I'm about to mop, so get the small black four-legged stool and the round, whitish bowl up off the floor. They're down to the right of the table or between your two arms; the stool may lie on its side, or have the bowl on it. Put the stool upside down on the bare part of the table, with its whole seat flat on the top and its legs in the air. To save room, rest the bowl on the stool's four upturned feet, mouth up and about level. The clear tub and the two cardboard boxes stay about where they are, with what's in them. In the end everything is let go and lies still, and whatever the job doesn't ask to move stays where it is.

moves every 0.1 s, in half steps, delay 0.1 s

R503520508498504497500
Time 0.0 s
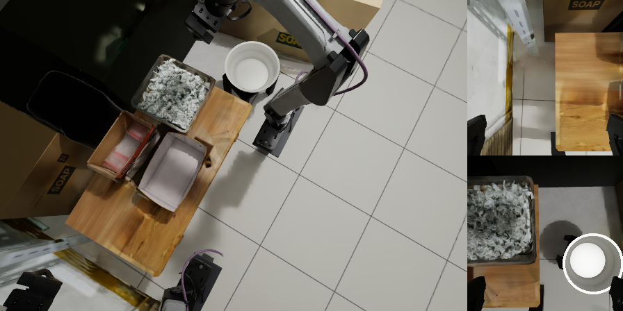C580 R484640360462590523550499587090 L398636202459588523548500588090

R507540517496510493500
R513588537488522486494
R520620554485532481494
R523646566484538477493
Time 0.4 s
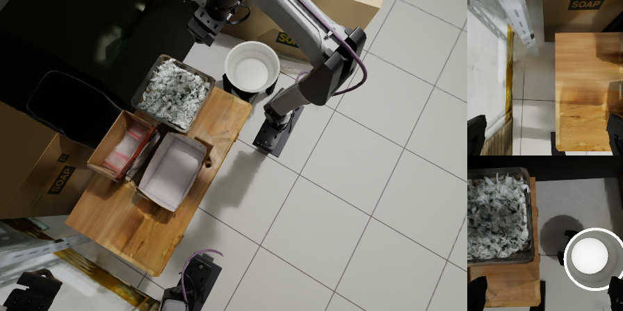C580 R485648362468592520554500584086 L398636202459588523548500588090

R523650569487540477500
R523646569489542481493
R524644571492542481495
R526644574492544481493
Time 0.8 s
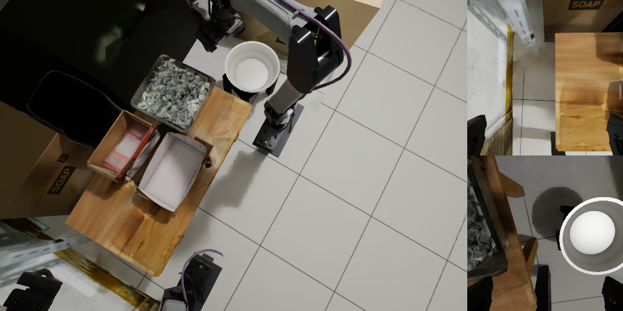C580 R490674371485598513569500572078 L398636202459588523548500588090

R529646575492542481500
R529648565495542482494
R529652553497542481500
R516652523500538478494
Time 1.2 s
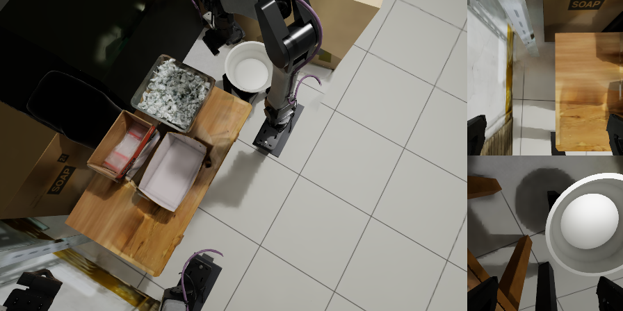C580 R495699380499600507582497557070 L398636202459588523548500588090

R506652501502538477495
R495632486504532481495
R483610482505526482500
R483574490507520486500
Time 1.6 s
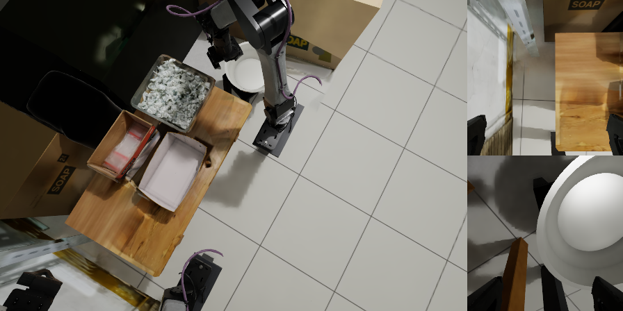C580 R496723379512599503589488544064 L398636202459588523548500588090

R488550493507516488500
R496524501506510491500
R501508504506508494500
R502502503504504495500
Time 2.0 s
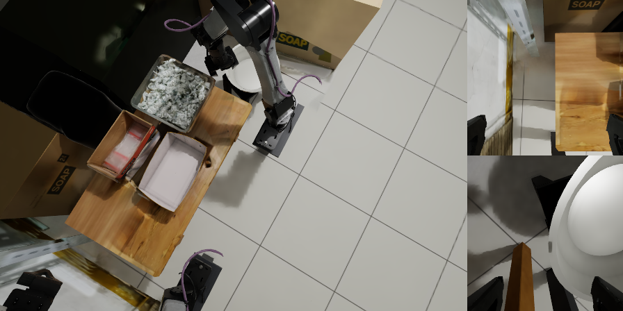C580 R494731377516599504591484538063 L398636202459588523548500588090

R504502502501502494500
R506502498500502493500
R506502498500502493500
R508502497500500493500
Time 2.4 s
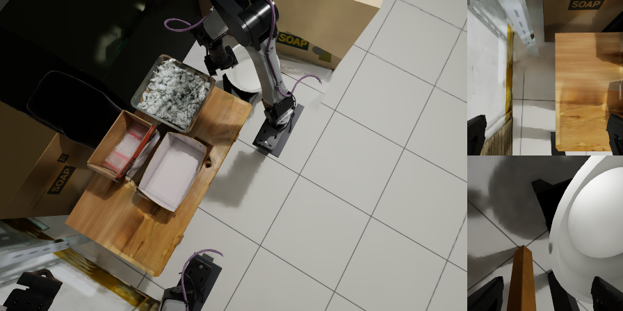C580 R494731378515599505592484536063 L398636202459588523548500588090

R508502497498500494500
R507502496498500494500
R507502496498500494500
R507502496498500494500
R507502496498500494500
R507502496498500494500
R507500496498500494500
R507500496498500494500
R507500496
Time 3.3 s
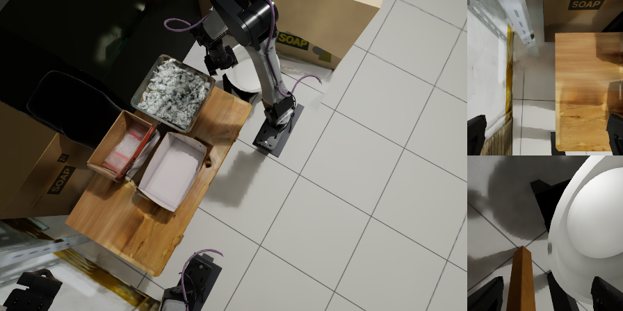C580 R494731378516599505592483536063 L398636202459588523548500588090

R504502495
R504502495
R504502495
R504500495
R504500495
R504500495
R504500495
R504500495
R504500495
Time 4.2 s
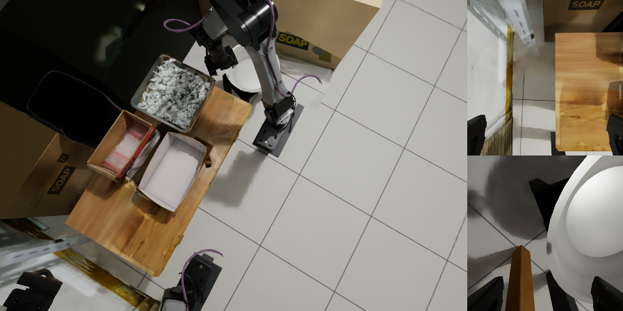C580 R494731378517598505592482536063 L398636202459588523548500588090

hold
hold
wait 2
R505518504
R508534509
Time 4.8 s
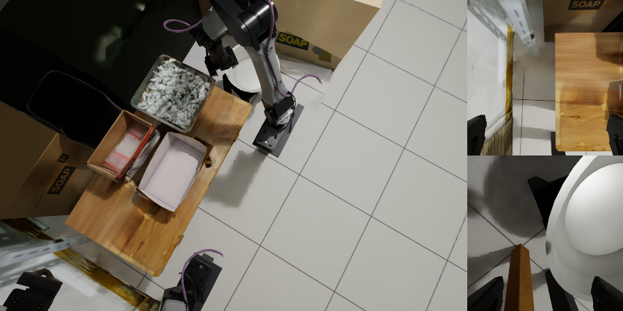C580 R494731378518598505591482536063 L398636202459588523548500588090

R513560513
R517576518
R513572520
R512562518505498504500
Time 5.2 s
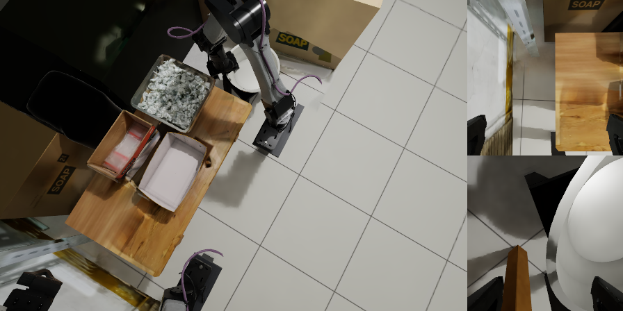C580 R496740377520598502591481536063 L398636202459588523548500588090

R506542515505498504500
R503530512505496504500
R504516509
R506508508
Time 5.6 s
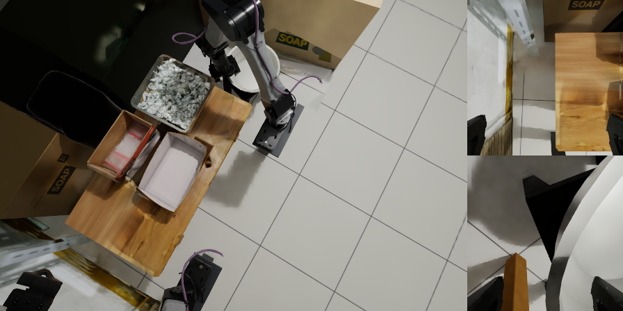C580 R497747379519598504591481536063 L398636202459588523548500588090

R507504507
R509504503
R509504503
R510504500
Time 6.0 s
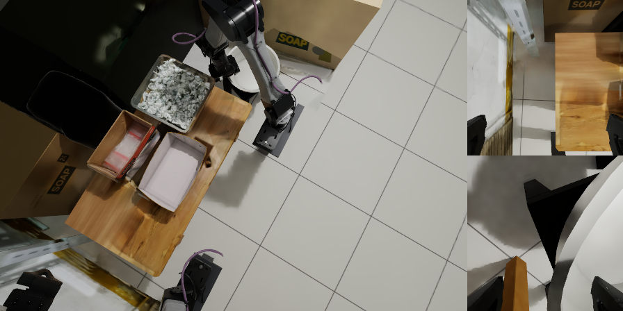C580 R496747379518598505591481536063 L398636202459588523548500588090

R510504500
R510504500
R510504500
R510504500
R509504499
R509504499
R508504497
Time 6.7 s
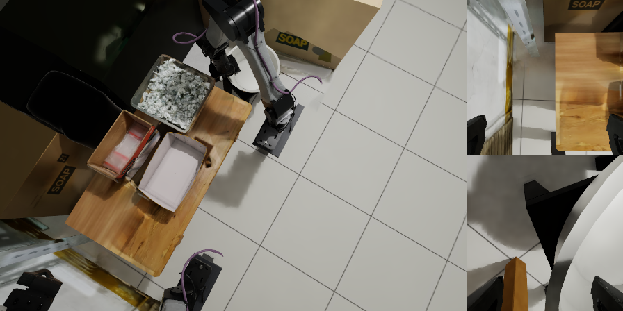C580 R497748380518598505591481536063 L398636202459588523548500588090

R508504497
R508504497
R508504497
R508504497
R506502498
R504502499
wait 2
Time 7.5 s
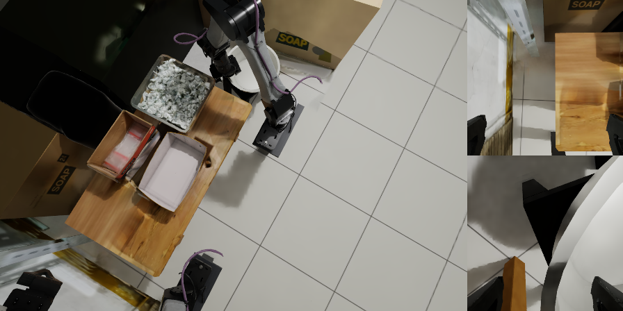C580 R497748379518598505591481537063 L398636202459588523548500588090

hold
R502500499500500500460
R500500500500500500460
R500500500500502500460
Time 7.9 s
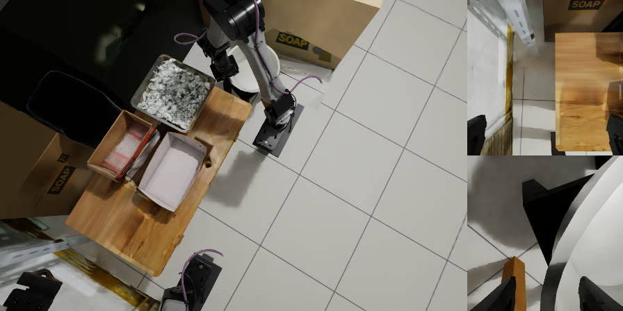C580 R498748379518598505591481537035 L398636202459588523548500588090

R500500500500500500476
R498500501500500500488
R496500498498502504491
R496500498498502504491
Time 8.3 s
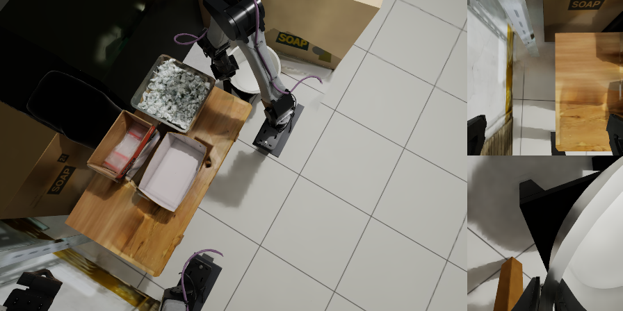C580 R498748380519598506591480537010 L398636202459588523548500588090

R496500498498502504491
R498482501500502500491
R501462504
R508418512502498499491
R512374518503494498491
R521330524504484499491
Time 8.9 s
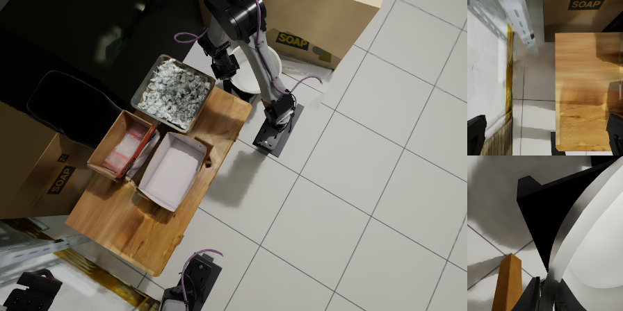C580 R499744380520598504590480538010 L398636202459588523548500588090

R527312523504476499491
R532308498501466494491
R529310475499462491491
R517312450498456489491
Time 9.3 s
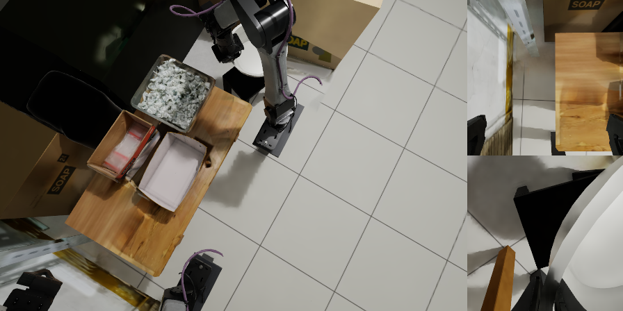C580 R501718383515598510587482545010 L398636202459588523548500588090

R505312436499454491491
R496320411500452490491
R493328396500452490491
R495344375500450490491
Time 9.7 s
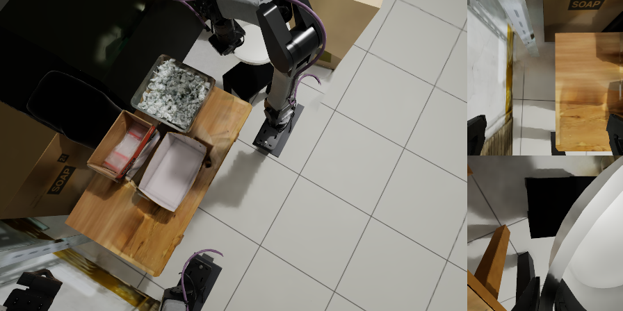C580 R500691374513598514575481564010 L398636202459588523548500588090

R497356367500450490491
R495378354503444491491
R492394349504440492491
R484422341505438497491
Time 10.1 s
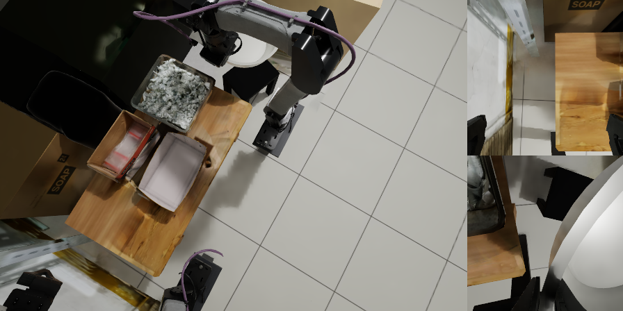C580 R495672352510598517550480585010 L398636202459588523548500588090

R477442342506440498491
R474464341507444503491
R476476343506450506491
R484484344504456507491
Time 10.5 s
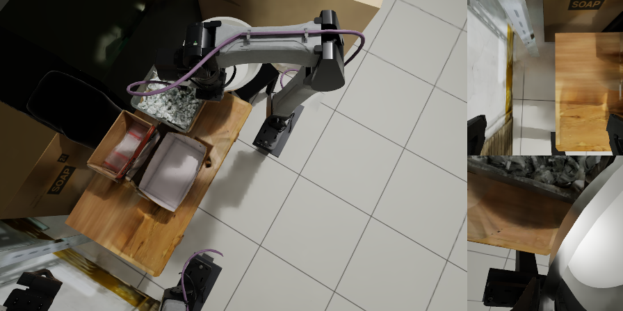C580 R489666324505598520510480597010 L398636202459588523548500588090

R491490344503460508491
R510490344502464511491
R523486342501468512491
R544480344499472513491
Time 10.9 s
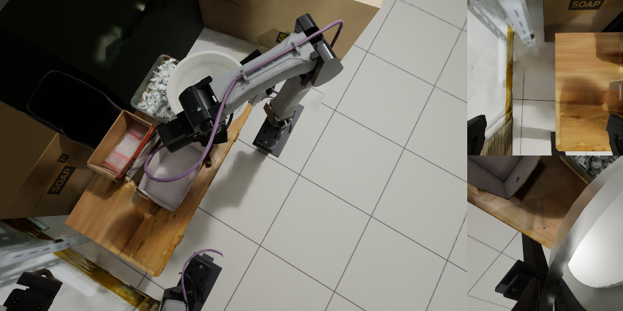C580 R490668296499597522478478595010 L398636202459588523548500588090

R557478348496476512491
R579478360496480512491
R593478367497482509491
R608486378497486507491
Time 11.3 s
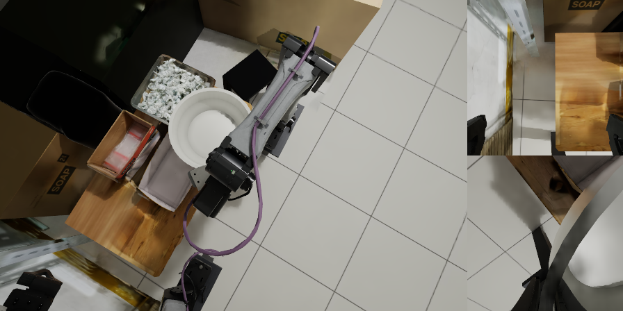C580 R500668269490597520458477588010 L398636202459588523548500588090

R613494385499490506491
R615516395498494504491
R613532399499496503491
R602560404498498501491
